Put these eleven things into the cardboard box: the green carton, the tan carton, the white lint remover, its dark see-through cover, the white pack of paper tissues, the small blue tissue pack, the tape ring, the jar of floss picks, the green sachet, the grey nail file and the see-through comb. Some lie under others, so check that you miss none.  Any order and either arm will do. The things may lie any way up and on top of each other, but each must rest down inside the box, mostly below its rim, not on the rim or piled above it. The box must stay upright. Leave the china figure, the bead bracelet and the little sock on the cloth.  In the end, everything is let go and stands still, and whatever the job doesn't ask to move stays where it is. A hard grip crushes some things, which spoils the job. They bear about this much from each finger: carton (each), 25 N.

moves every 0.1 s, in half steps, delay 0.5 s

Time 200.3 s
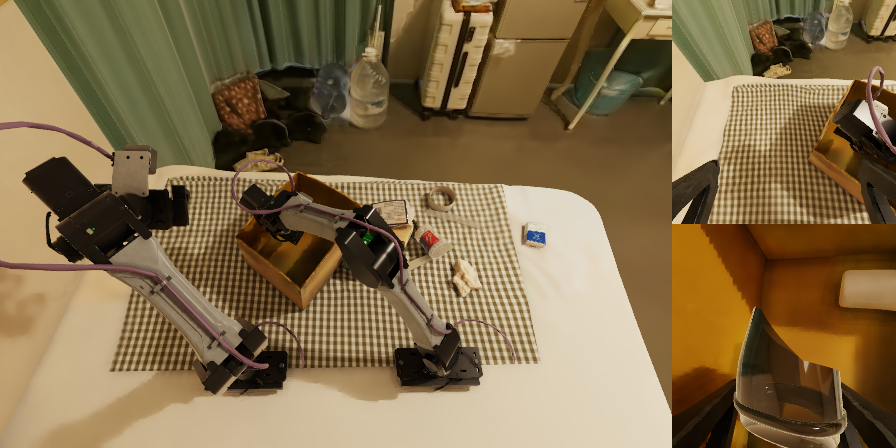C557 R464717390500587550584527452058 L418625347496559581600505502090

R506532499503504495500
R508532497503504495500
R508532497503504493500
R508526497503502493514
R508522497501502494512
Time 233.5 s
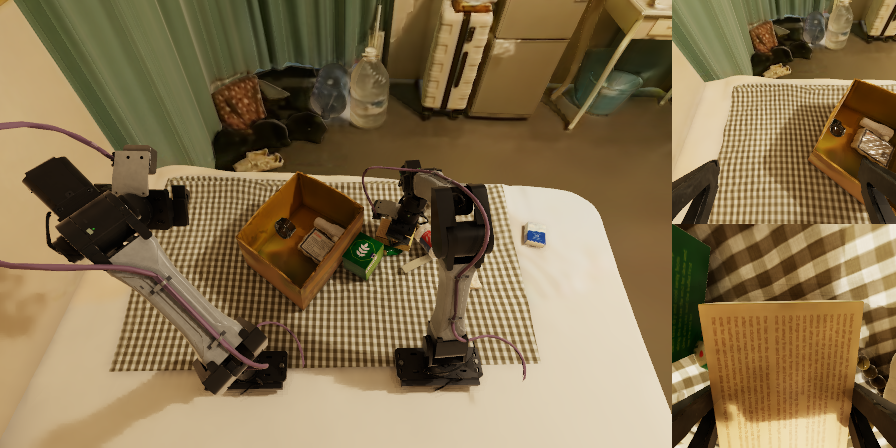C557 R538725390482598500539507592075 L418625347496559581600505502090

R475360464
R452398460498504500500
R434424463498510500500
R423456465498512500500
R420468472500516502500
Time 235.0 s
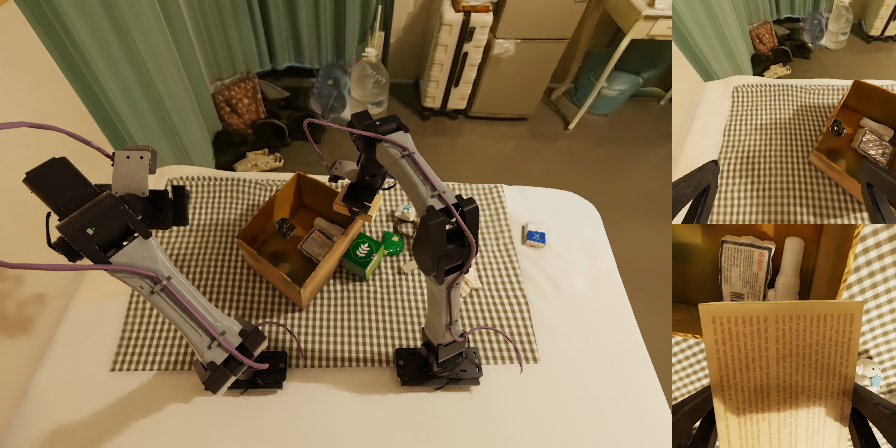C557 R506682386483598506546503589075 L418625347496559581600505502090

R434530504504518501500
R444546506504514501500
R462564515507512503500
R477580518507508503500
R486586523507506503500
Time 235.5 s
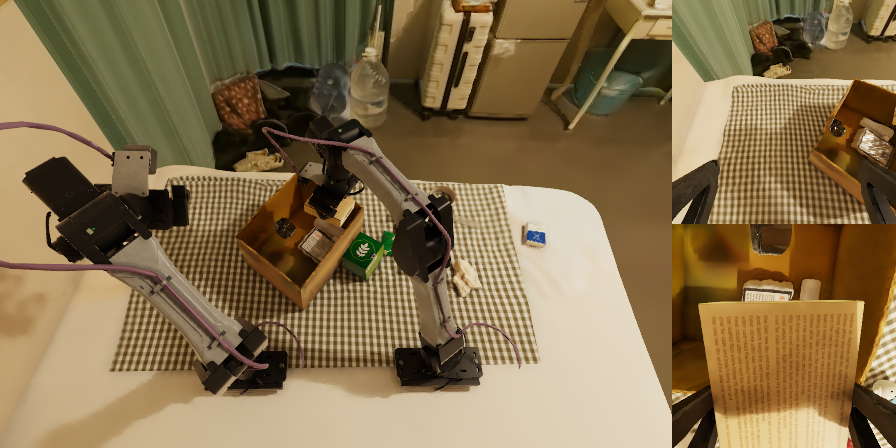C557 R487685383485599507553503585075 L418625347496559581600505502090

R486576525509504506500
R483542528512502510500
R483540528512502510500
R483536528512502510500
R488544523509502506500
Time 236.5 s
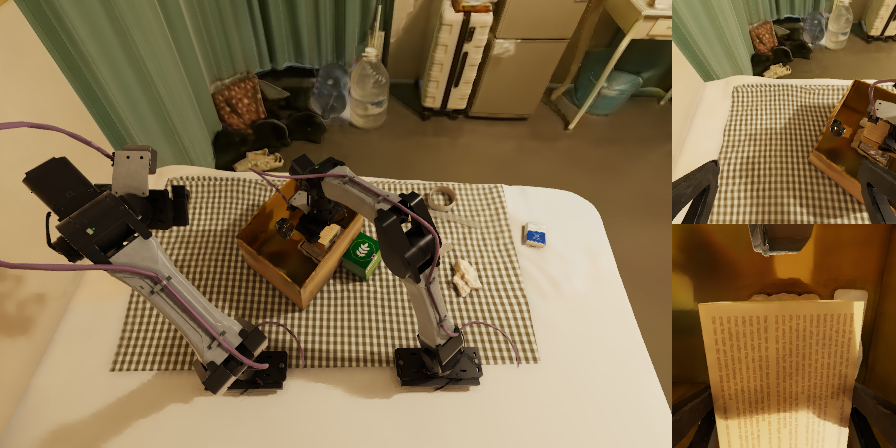C557 R483710382487599505557503582075 L418625347496559581600505502090

R492522514505500503500
R494522513
R494522513
R496522511
R496516511505500503514
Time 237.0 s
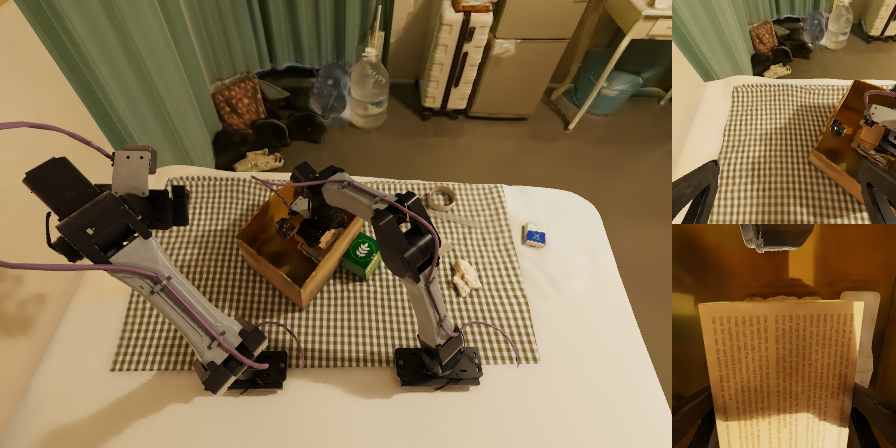C557 R482715382486599506557503582075 L418625347496559581600505502090

R496510511505500503511
R494504513505500503506
R496504511
R496504511
R497504509
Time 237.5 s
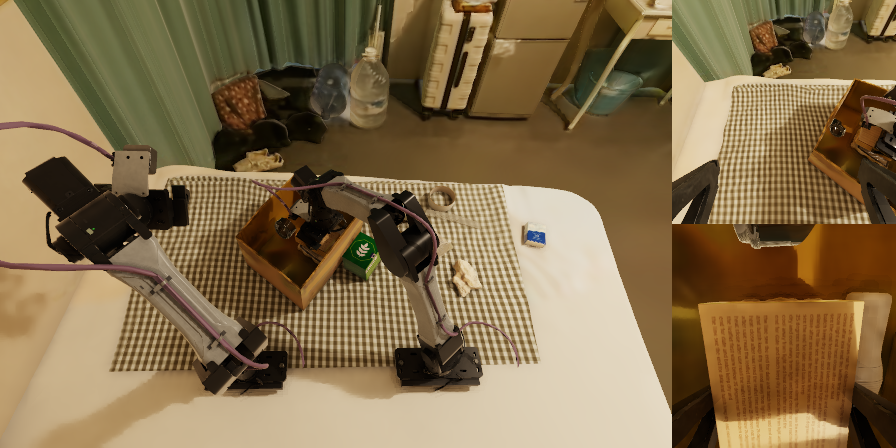C557 R482718382487599506557503582080 L418625347496559581600505502090

R497504509
R499504506
R501504504
hold
hold
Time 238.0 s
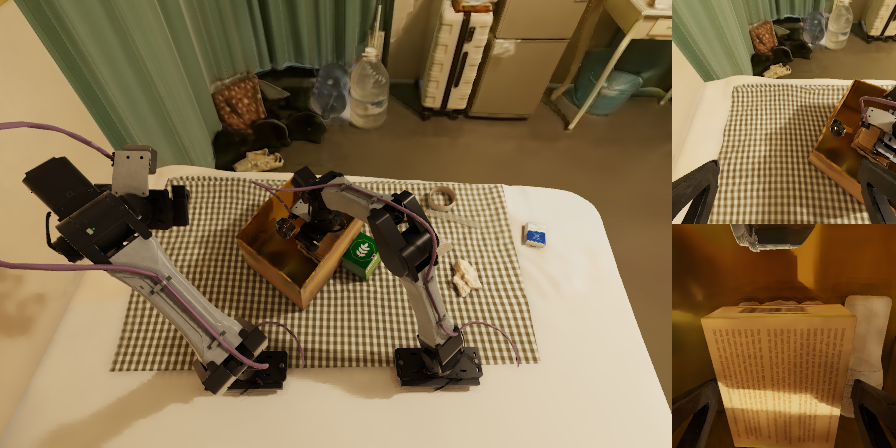C557 R482719383486599507557502582087 L418625347496559581600505502090

R502470500
R502442500
R500392502
R498352502
R510338498
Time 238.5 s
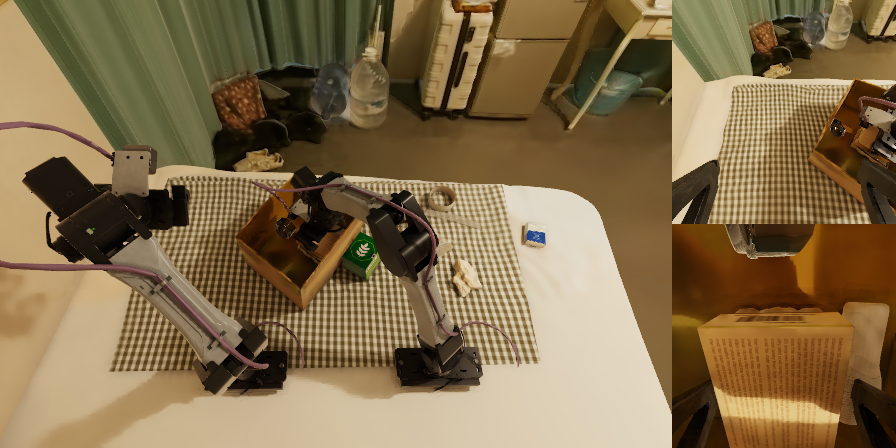C557 R481719383485599508557502582087 L418625347496559581600505502090

R528342489
R561382479495506493500
R585412475492510491500
R603444473490514490500
R606450479492516491500
R604456479497516494500
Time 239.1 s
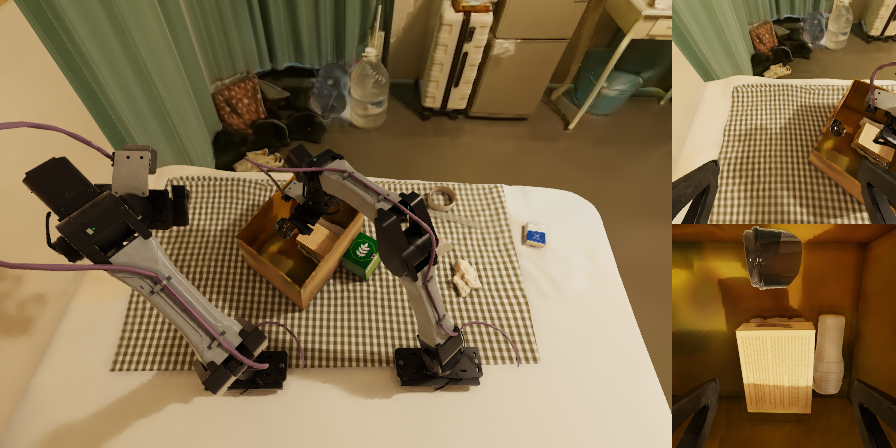C557 R479697387482598512558501582087 L418625347496559581600505502090

R600462482499514496500
R596470483499512496500
R593474487502512498500
R592482490502512498495
R592486490502512498495
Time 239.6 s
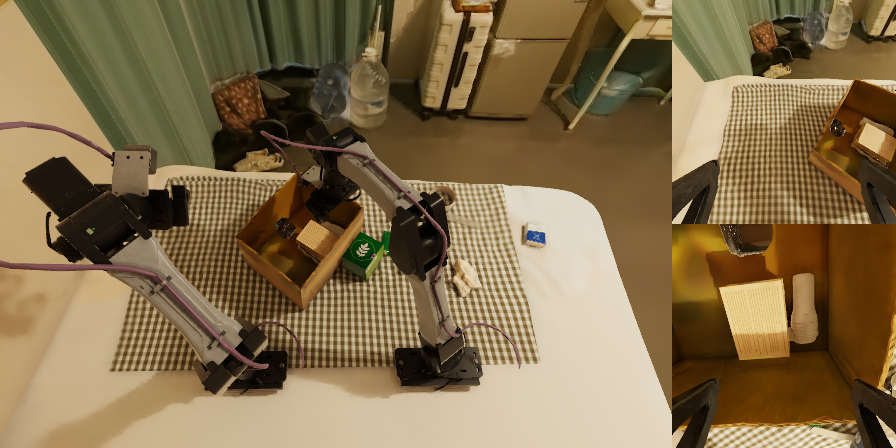C557 R496690386489599507566502575087 L418625347496559581600505502090

R586488495504510499500
R585492497504510499500
R581496498506510499500
R579500498506510499500
R579504498506510499500
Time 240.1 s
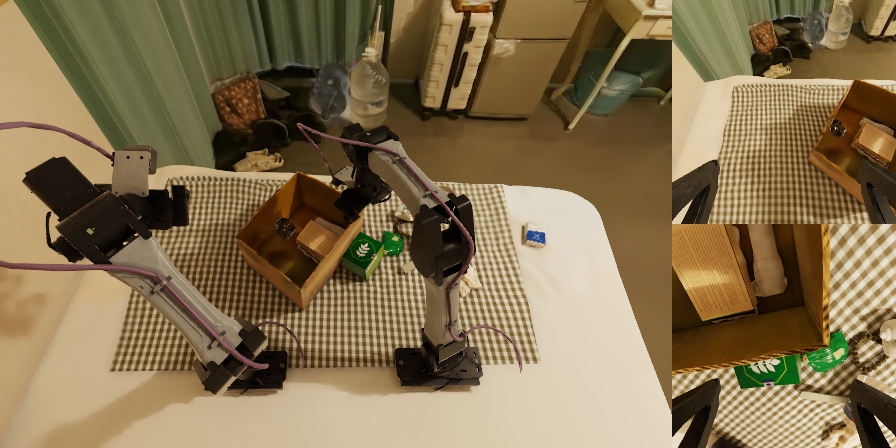C557 R516691384494600502575503566083 L418625347496559581600505502090

R577504500506508499500
R578506502506508499500
R578506502508508497500
R578508502508508497500
R578508502508508497500
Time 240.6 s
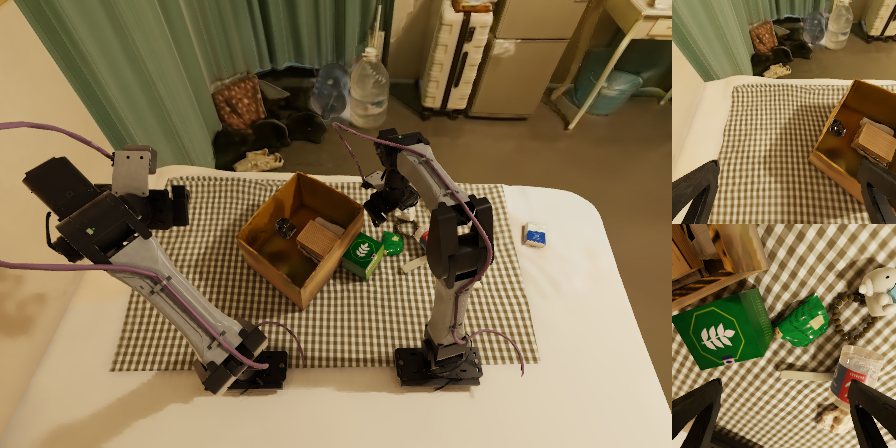C557 R534697383496600499582504557083 L418625347496559581600505502090

R551496503508504499500
R545496504508504499500
R539498503506502497500
R540502499504504497500
R532498498
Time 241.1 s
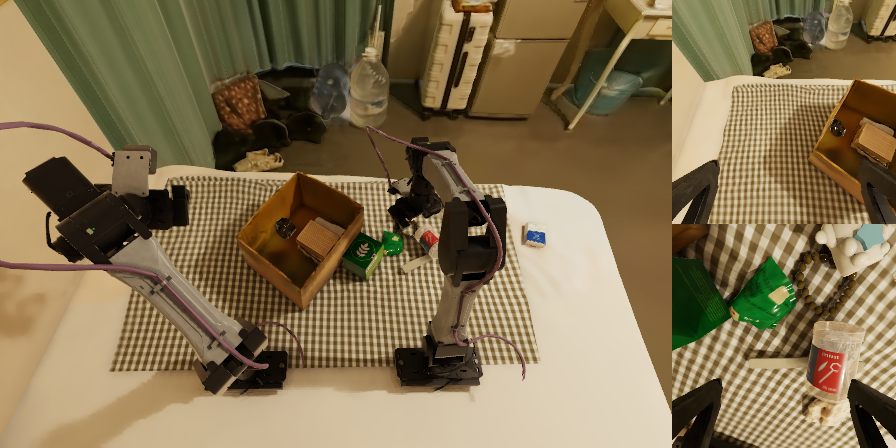C557 R551704383498600497588504548083 L418625347496559581600505502090

R524504498
R516508499
R514512498500498500500
R512510500
R514510499
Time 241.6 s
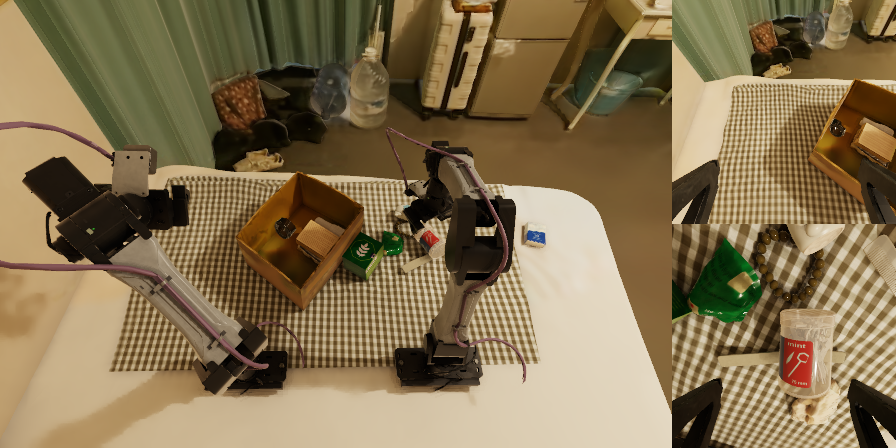C557 R560707384499600498590502543083 L418625347496559581600505502090

R512512498
R511512496500500500500
R509512496
R508506497
R504500499
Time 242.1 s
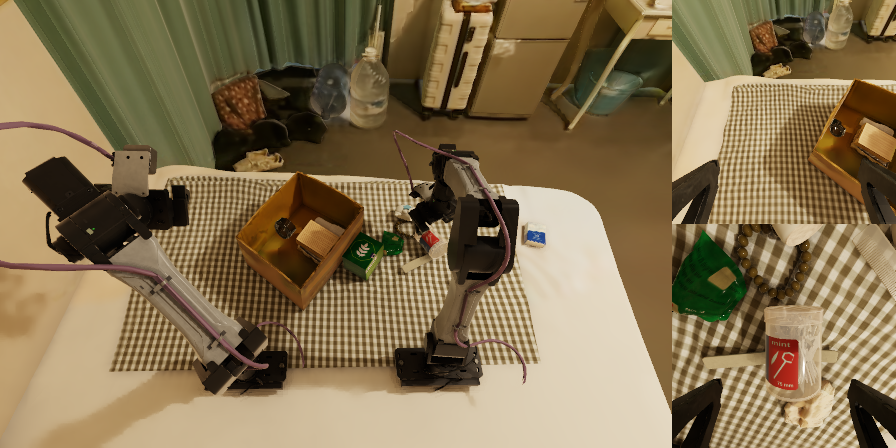C557 R563709384499600499590501543083 L418625347496559581600505502090

hold
R502498498
R501498496
R501498496
R501496496
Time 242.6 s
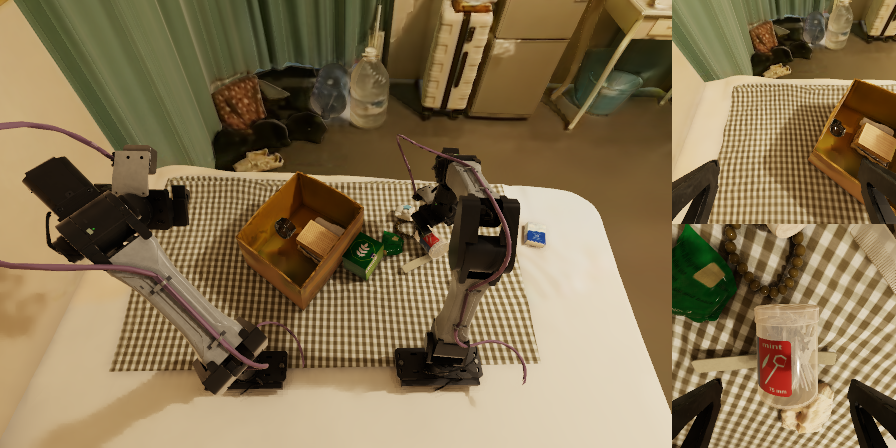C557 R564712384499600499591501542083 L418625347496559581600505502090

R501498496
R501498496
R499498496
R499498496
R499498496
R499498496
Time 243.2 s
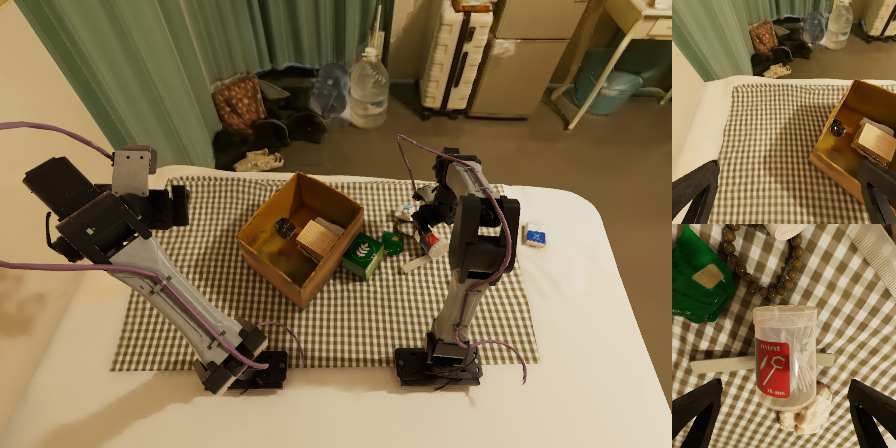C557 R565712384499600499590501543083 L418625347496559581600505502090

R499498496
hold
hold
hold
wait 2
R499502504486500492500
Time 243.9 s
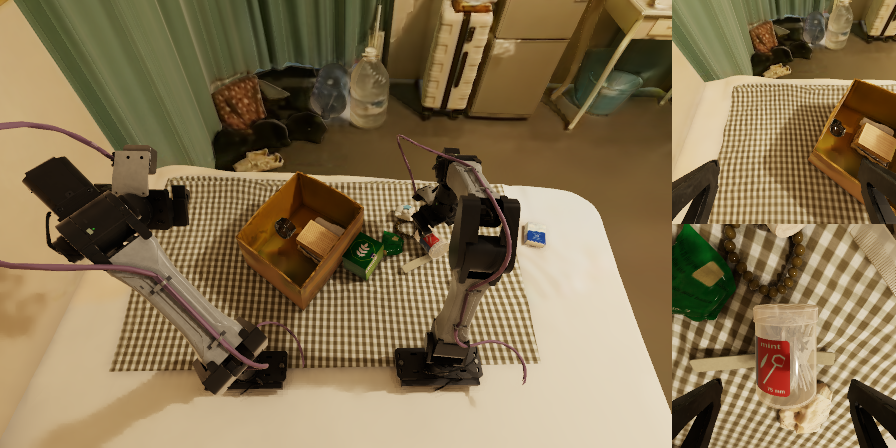C557 R565712383499600499590501543082 L418625347496559581600505502090

R497506507473498485500
R500512512464498480500
R497520509462498478500
R502534489471502485500
R507542481480504489500
R508544478489504494500
R507546484493504497500
R507546495
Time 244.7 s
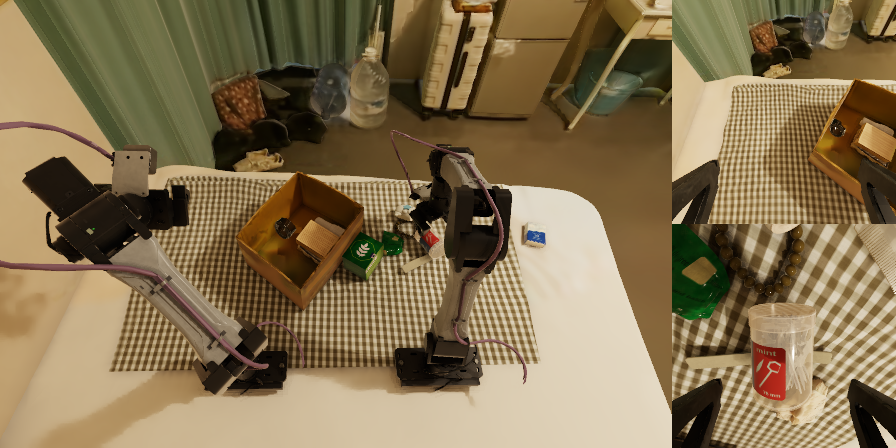C557 R564715386507598483589501545082 L418625347496559581600505502090

R505540503
R505536505
R505534505
R505534503
R507534503
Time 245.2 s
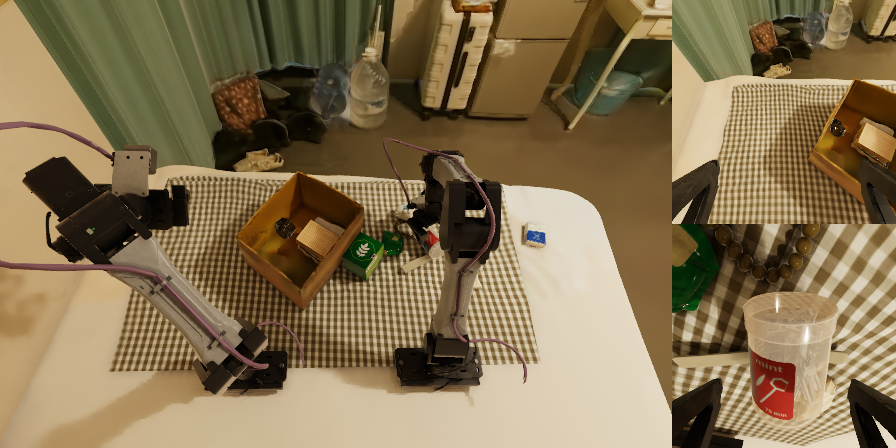C557 R565720381510597476589502545082 L418625347496559581600505502090

R507532503
R505526503
R503520506
R503516504500502498495
R503516504500502498495
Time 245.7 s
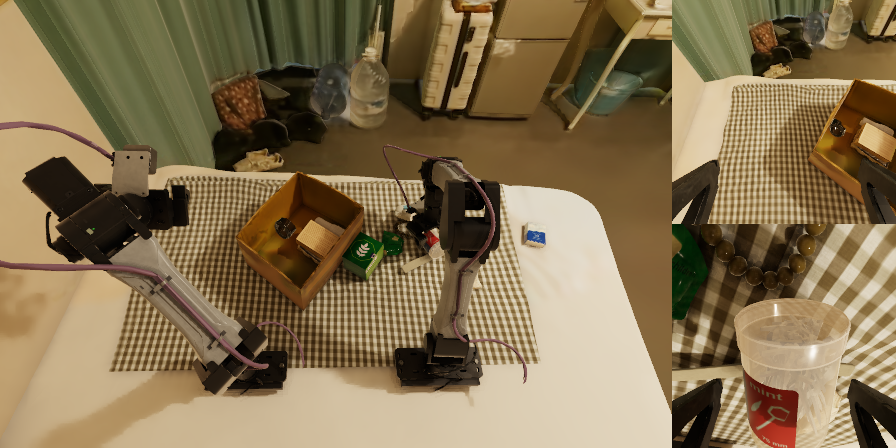C557 R565724381510597477589502545082 L418625347496559581600505502090

R502516502498502498494
R502514502498502498494
R502512502498500498494
R503506504500500498494
R501502504502500498494
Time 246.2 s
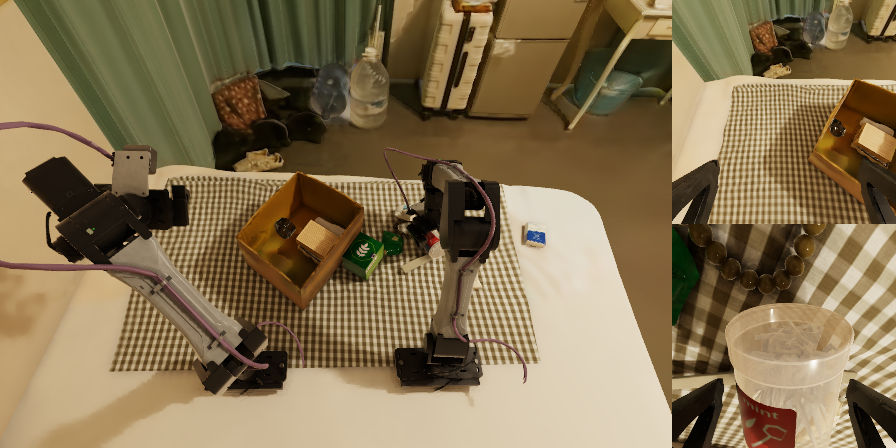C557 R565726381510597478590501544078 L418625347496559581600505502090

R501500504502500500494
R500500502502502500494
R500498500500502500494
R498498498500500500494
R498498498500500500494
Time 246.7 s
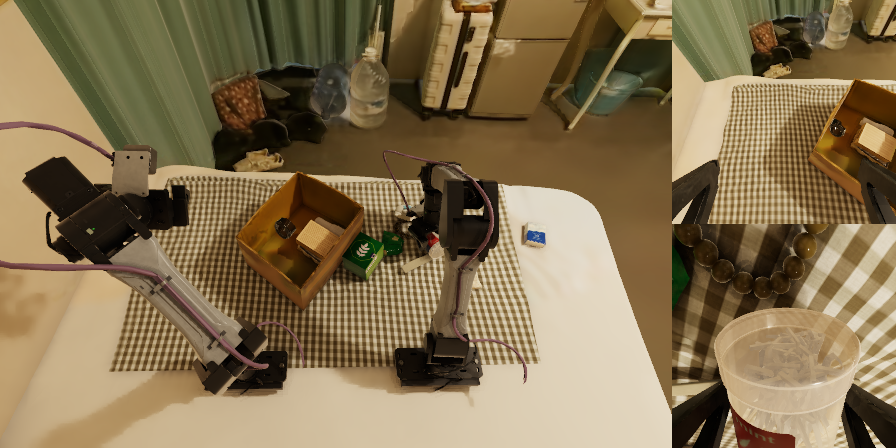C557 R566728381511597477590501544067 L418625347496559581600505502090

R500498498500500500495
R500498500500500500495
R500498498500500500507
hold
hold
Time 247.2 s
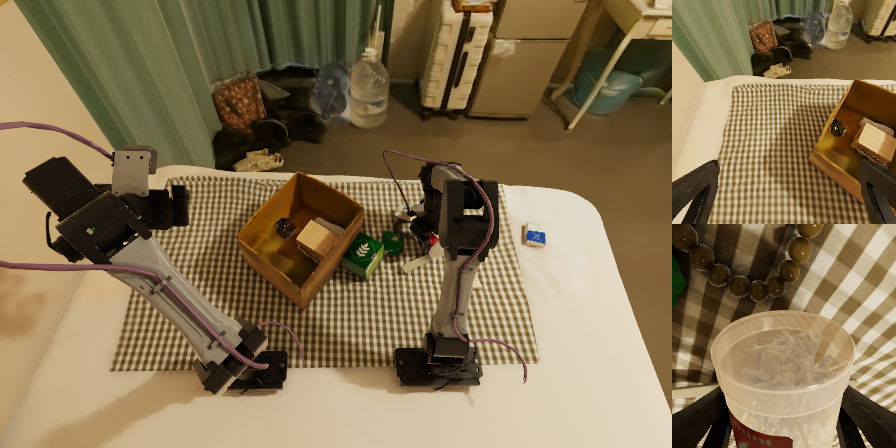C557 R566728381511597477590500544061 L418625347496559581600505502090

hold
R500484498
R500470500
R500438500
R500408500
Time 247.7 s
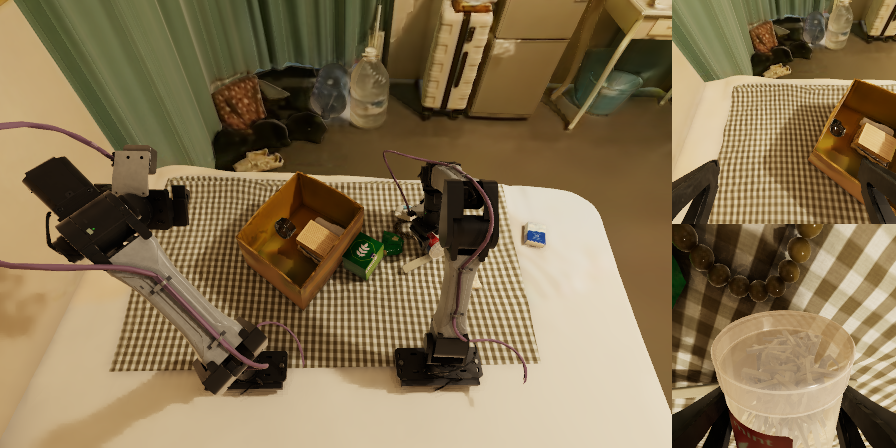C557 R566728381511597477590500544061 L418625347496559581600505502090

R497366505
R490338502508500501500
R470340493511506506500
R450358481512512512500
R430390474511518516500
R418412476510520521500
R414424485514522524500
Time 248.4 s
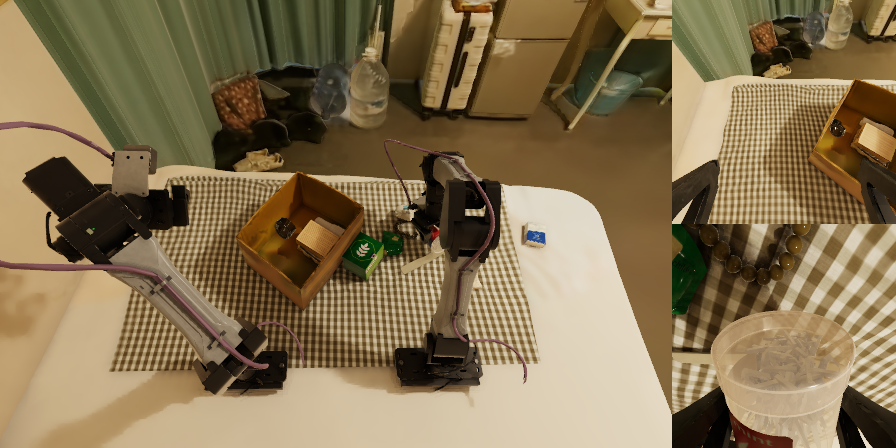C557 R566712384511597479590499543061 L418625347496559581600505502090

R411424492519524525500
R411422494521526525500
R410418496523526524500
R408422498525526526500
R406428499525526526500
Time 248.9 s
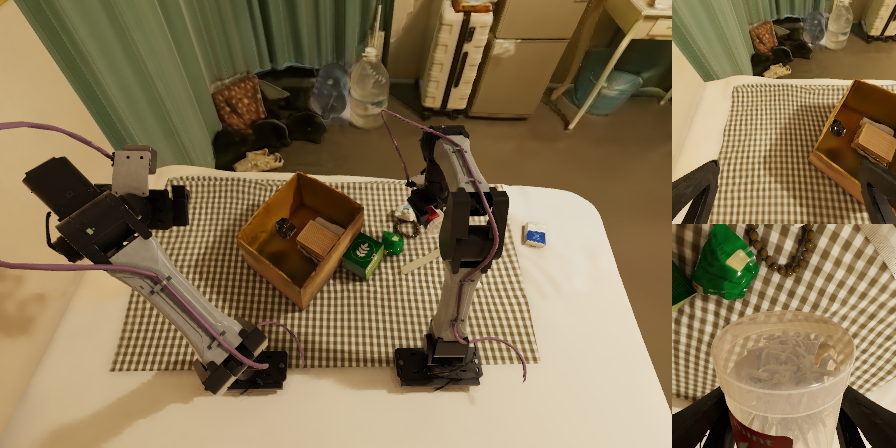C557 R556696382504599485593502536061 L418625347496559581600505502090

R404436499521528525500
R401444504519530525500
R398456508516532523500
R397462513514534522500
R395464513514534522500
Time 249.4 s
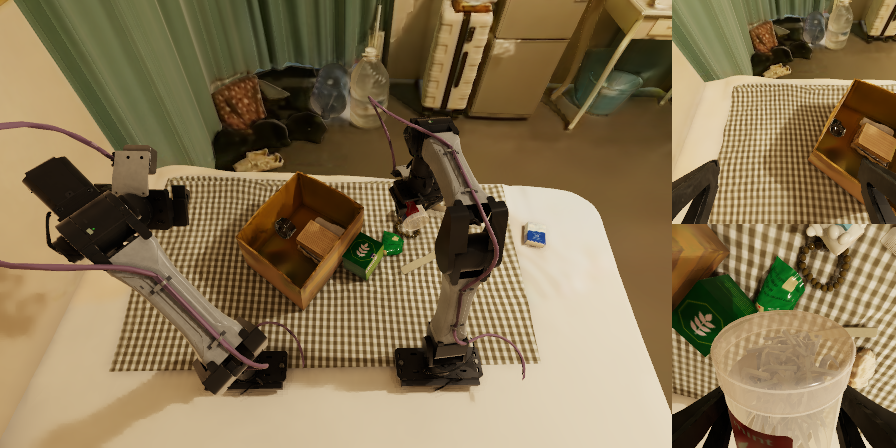C557 R541686380492600495597509523061 L418625347496559581600505502090

R395464515514534522500
R397468514514534522500
R395470517512534520500
R395472517512534520500
R392476519510534521500
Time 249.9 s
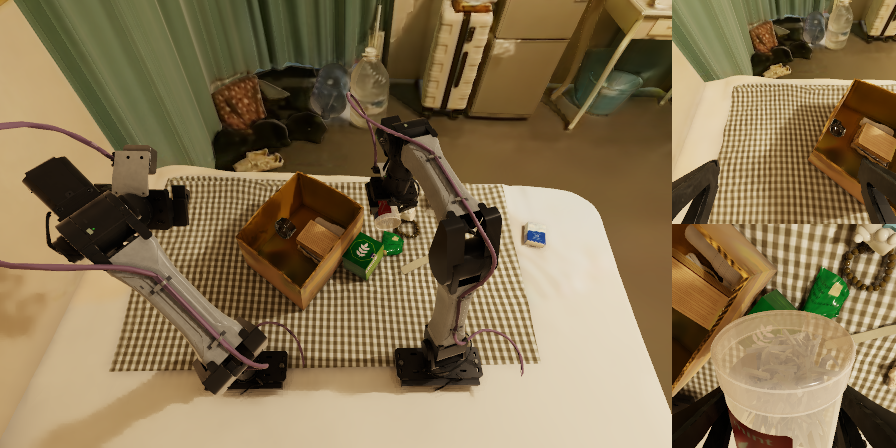C557 R524683378485599500599515507061 L418625347496559581600505502090

R394484519508534521500
R394488521506534521500
R394486521508534521500
R392482521508534521500
R392480519508534521500
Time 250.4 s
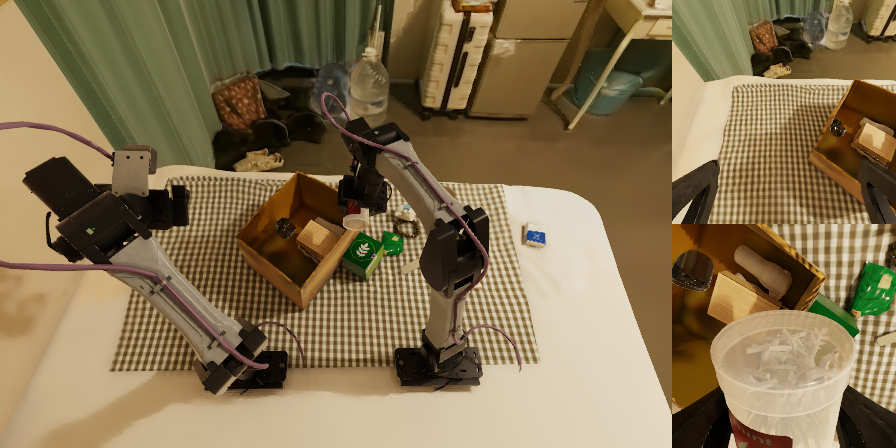C557 R506680376479598506597521490061 L418625347496559581600505502090

R392480519508534521500
R394482521509534519500
R394482521509534519500
R394484521509536519500
R396486521509538519500
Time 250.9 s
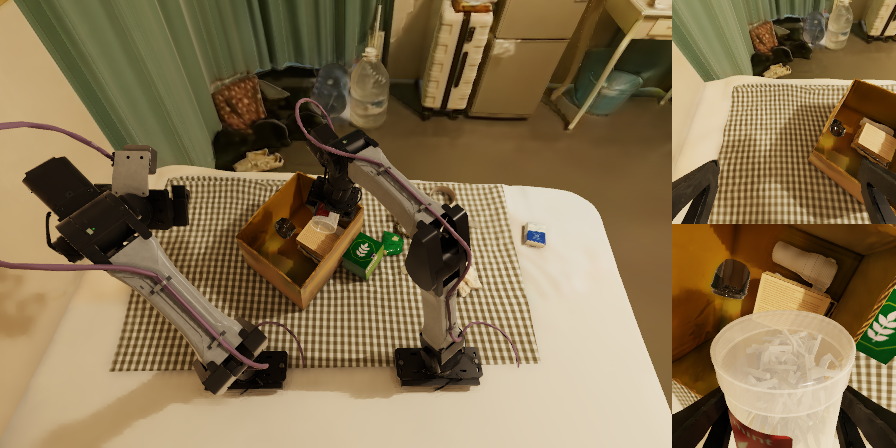C557 R488681375474596509592528473061 L418625347496559581600505502090

R400498520509534519500
R404508519509532517500
R429534521509522515500
R449550523510516512500
R463564523510510510500
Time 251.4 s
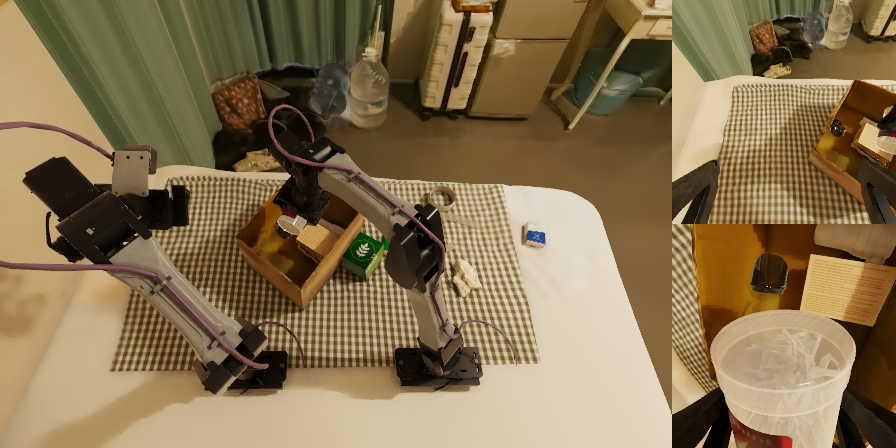C557 R470682374470594514584533456061 L418625347496559581600505502090

R465564522512506510500
R454554525515502516500
R447554522515500516500
R447558520515500516500
R447566520515500514500
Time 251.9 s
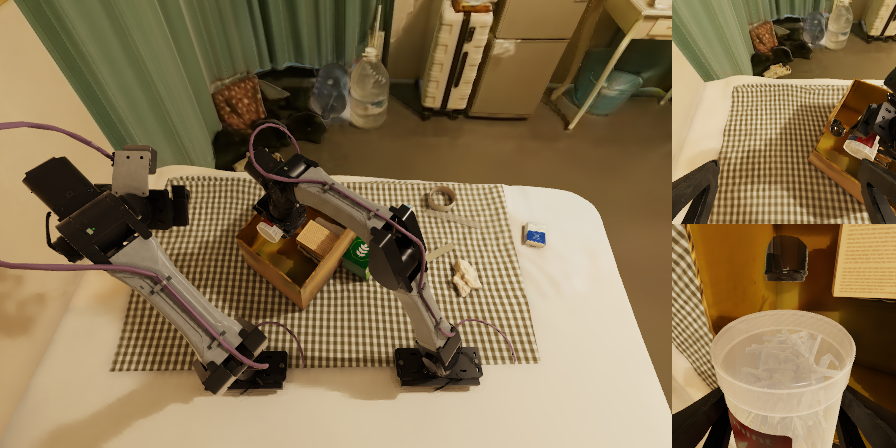C557 R461694373471595516577533445061 L418625347496559581600505502090

R457548518512500510500
R461546519512500510500
R467538520512500510500
R471540517512500508500
R475530517509500506500
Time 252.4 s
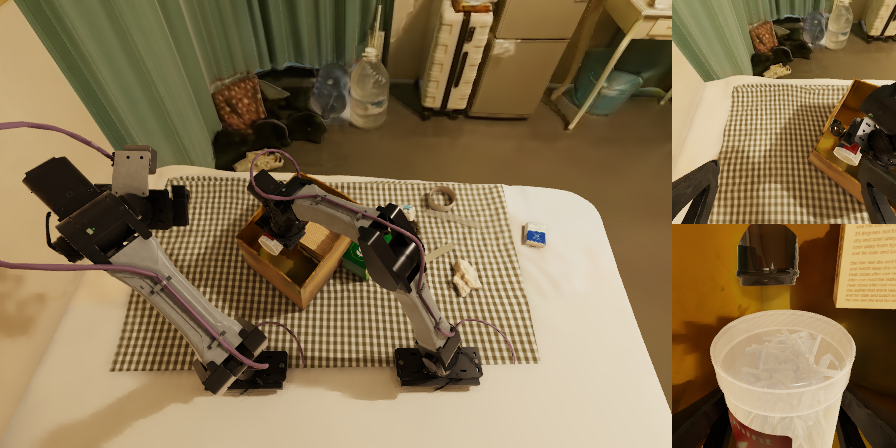C557 R457709373469594518576535445061 L418625347496559581600505502090

R474526515509498506500
R476522514510498508500
R478522512509498506500
R480522512509498506500
R480520512507500507500
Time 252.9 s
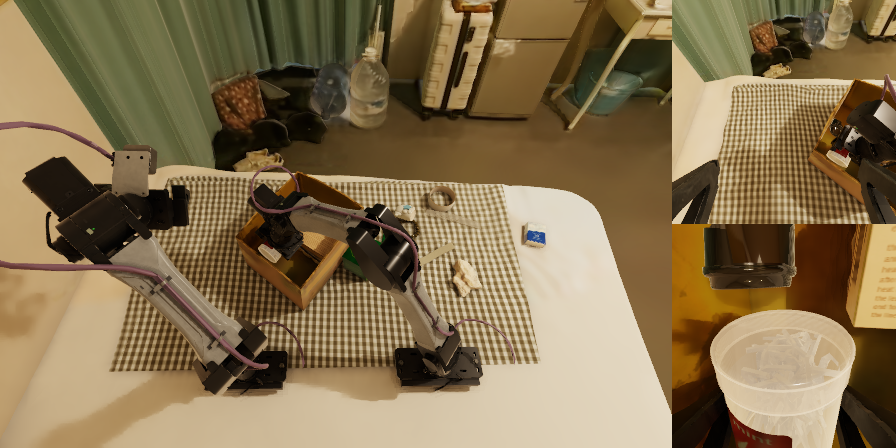C557 R455719373469593519575536445061 L418625347496559581600505502090

R480518512507500507500
R480518512507498505500
R481520509507498505500
R483514509507498505514
R483508509507498505510
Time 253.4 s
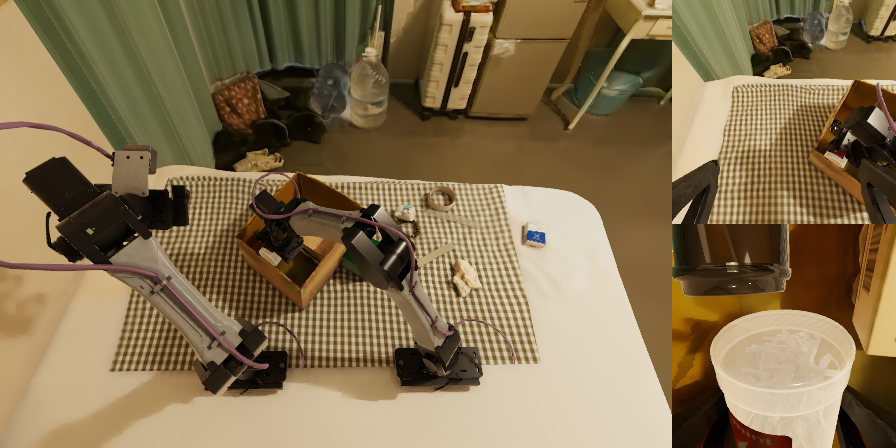C557 R455723373468593519575537445061 L418625347496559581600505502090

R481504509507498505505
R481502509507498505500
R483504509507498505500
R485504507507498503500
R487504506507498503500
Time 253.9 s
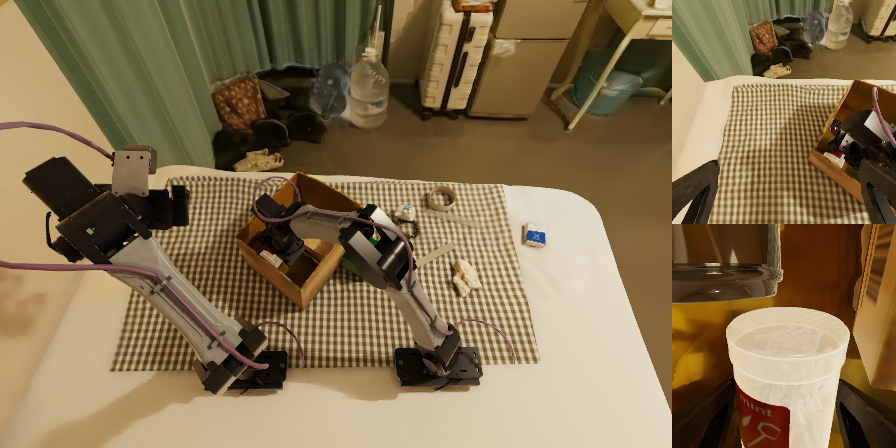C557 R454725374467592520575538445072 L418625347496559581600505502090

R492504503
R496502503
hold
hold
R502472500
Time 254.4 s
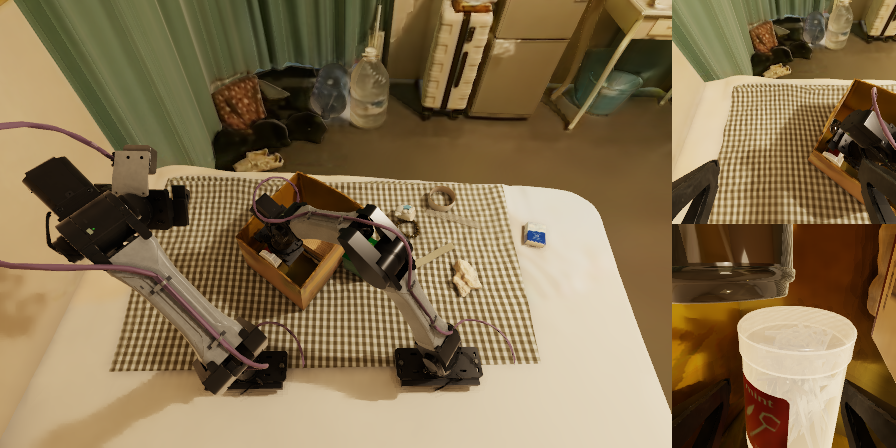C557 R453726375466592522574540446071 L418625347496559581600505502090

R502444500
R508400497498500498500
R510354498500498500500
R520322496
R523352494
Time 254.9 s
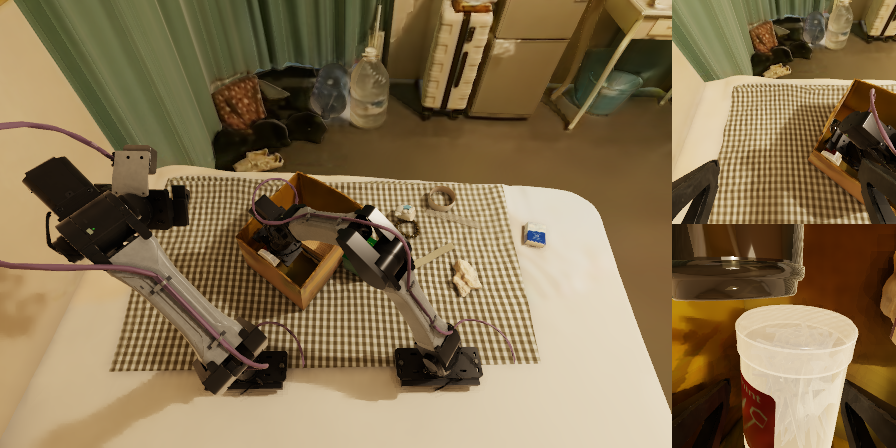C557 R452726375465591523574542447071 L418625347496559581600505502090

R532348488500496500500
R539362489497494494500
R542360495496490491500
R562386503496490491500
R587432507491488485500
